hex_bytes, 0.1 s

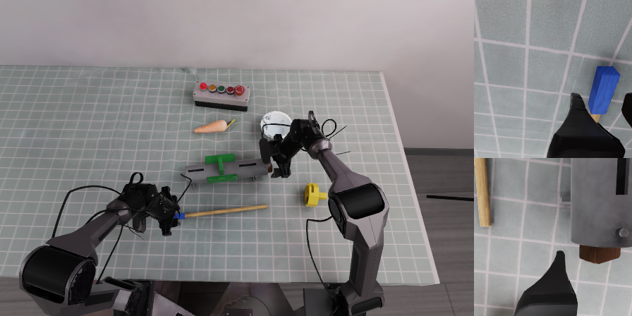R 119 867 381, -27 96 -3, -12 -1 99, 69. L -188 886 215, 21 98 1, -12 2 99, 41. Camera 917, 0 91 42, 100 0 0

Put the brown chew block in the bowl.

8067FF80B8008008004BC7FA8007D280080080094C
